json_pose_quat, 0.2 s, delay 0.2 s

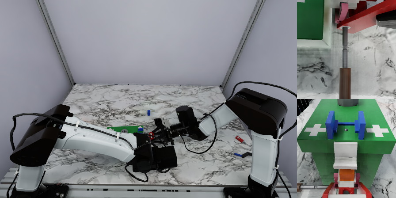R 232 -26 61, -11 94 -33, 99 11 -2, 37. L 129 0 42, 48 -4 -88, 8 -99 9, 9. Camera -175 -1 643, 76 0 -65, 1 -100 1
{"right": {"position": [0.232, -0.026, 0.061], "rotation": [0.436, -0.548, -0.603, -0.381], "gripper": 0.037}, "left": {"position": [0.129, 0.000, 0.042], "rotation": [0.033, 0.967, 0.051, 0.247], "gripper": 0.009}}

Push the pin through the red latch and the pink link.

{"right": {"position": [0.234, -0.026, 0.062], "rotation": [0.427, -0.550, -0.603, -0.389], "gripper": 0.000}, "left": {"position": [0.130, -0.001, 0.044], "rotation": [0.032, 0.967, 0.049, 0.249], "gripper": 0.000}}
